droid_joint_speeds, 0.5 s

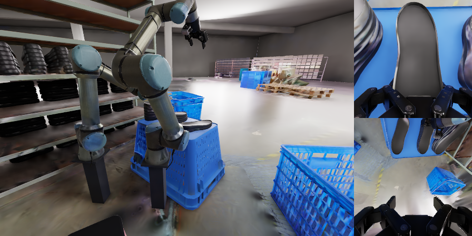R joints -110 -59 -79 -89 90 17, 254 -461 1052, 65 -23 -72, 52 83 20, 87. L joints -132 -96 -117 -41 90 -183, 317 -243 536, 22 -20 -96, -62 -79 2, 87. Camera -783 -431 920, 94 10 -32, 10 -99 -1

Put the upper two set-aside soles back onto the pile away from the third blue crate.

[0.00, 0.00, 0.00, 0.00, 0.00, 0.00, 0.00, -0.13, 0.01, 0.13, -0.10, 0.02, -0.01, 0.44]
